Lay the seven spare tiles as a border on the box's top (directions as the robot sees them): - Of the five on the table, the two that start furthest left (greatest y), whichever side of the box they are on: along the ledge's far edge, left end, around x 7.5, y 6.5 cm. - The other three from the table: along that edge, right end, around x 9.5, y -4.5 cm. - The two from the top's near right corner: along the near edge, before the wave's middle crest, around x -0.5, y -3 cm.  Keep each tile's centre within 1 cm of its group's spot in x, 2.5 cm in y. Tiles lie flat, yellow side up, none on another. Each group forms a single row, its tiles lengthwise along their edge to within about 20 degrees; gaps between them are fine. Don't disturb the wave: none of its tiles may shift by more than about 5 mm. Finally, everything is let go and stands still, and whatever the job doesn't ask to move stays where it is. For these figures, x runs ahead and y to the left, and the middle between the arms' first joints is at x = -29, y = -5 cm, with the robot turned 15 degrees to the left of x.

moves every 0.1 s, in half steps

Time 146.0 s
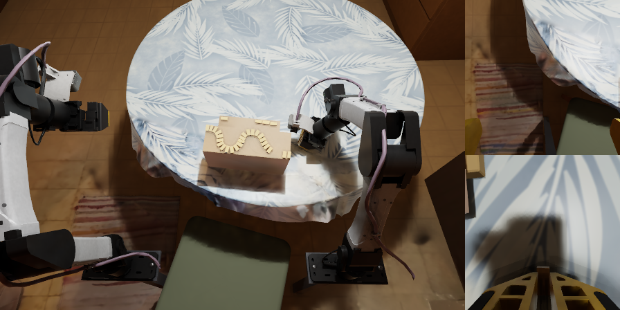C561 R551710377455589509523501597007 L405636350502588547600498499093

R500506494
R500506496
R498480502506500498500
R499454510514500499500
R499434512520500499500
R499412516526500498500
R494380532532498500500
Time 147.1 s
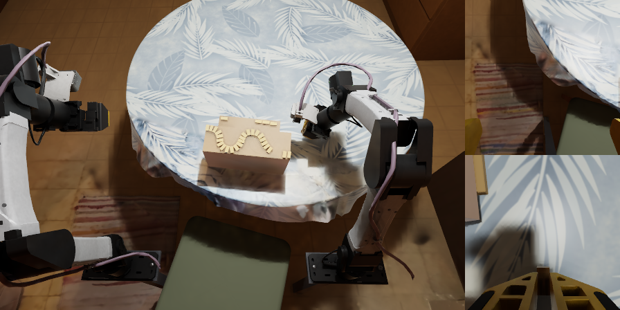C561 R552695380458588520524489597007 L405636350502588547600498499093

R443340545538494506500
R448360539534494506500
R436348534536494506500
R421348523533494508500
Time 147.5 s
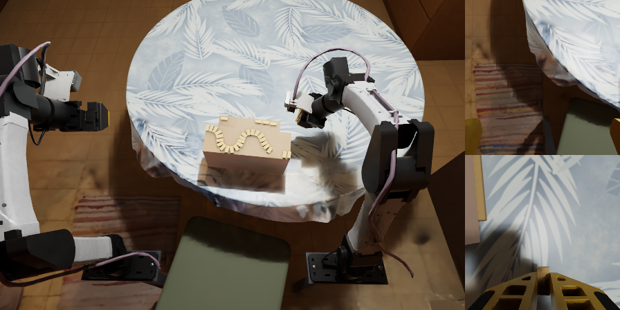C561 R546686383458587525522483596008 L405636350502588547600498499093

R431366520529496508500
R417362513529494508500
R416374507525496509500
R406378504523496509500
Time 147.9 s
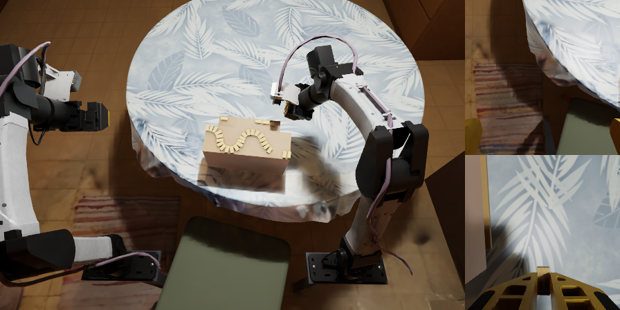C561 R533675384457586527519479596008 L405636350502588547600498499093

R406388496519496511500
R407400491515496509500
R407414487513498509500
R405426488511496509500
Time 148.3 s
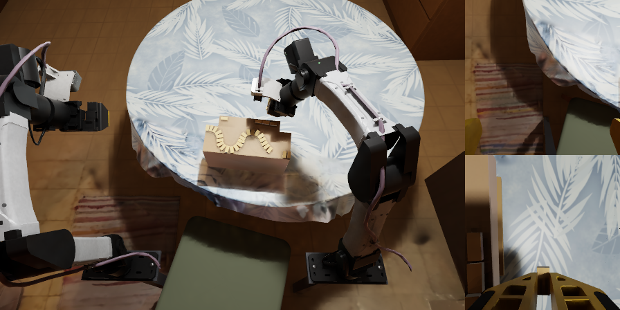C561 R519668382456586527516478596008 L405636350502588547600498499093

R405442482506498508500
R409452479502498508500
R415454479502498508500
R435452490506498508500
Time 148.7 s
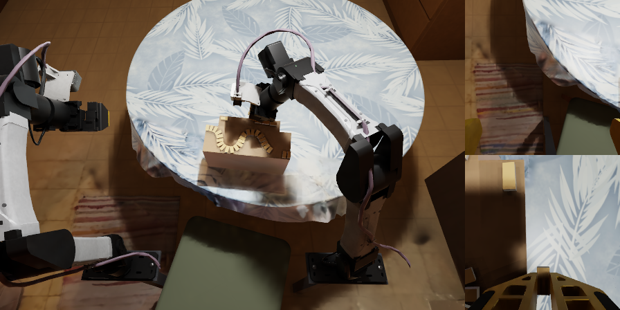C561 R507668377457587523514482597008 L405636350502588547600498499093

R445454491506500508500
R451456493506500508500
R449460489506498508500
R453460489507496510500
